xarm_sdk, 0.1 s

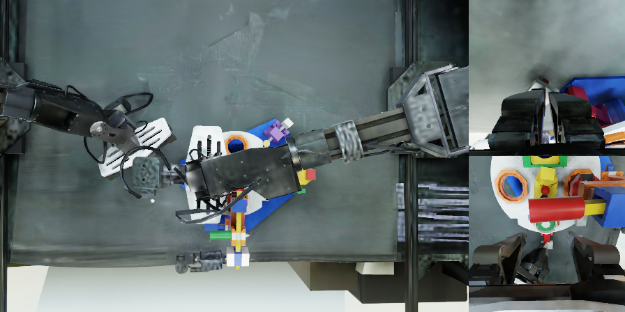R -133 11 128, 0 10 -100, -100 3 0, 59. L -123 105 35, -36 -39 -85, 53 -83 16, 0. Camera -122 0 852, 3 -6 -100, 0 -100 6
right.set_servo_cartesian([-132.8, 11.1, 128.5, 179.9, 5.7, -91.6])
right.set_gripper_position(789)
left.set_servo_cartesian([-123.2, 104.8, 34.5, 169.7, 30.2, 27.3])
left.set_gripper_position(0)

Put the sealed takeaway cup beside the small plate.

right.set_servo_cartesian([-132.0, 10.0, 113.3, 180.1, 5.1, -91.6])
right.set_gripper_position(810)
left.set_servo_cartesian([-125.3, 115.3, 20.9, 171.8, 28.7, 27.8])
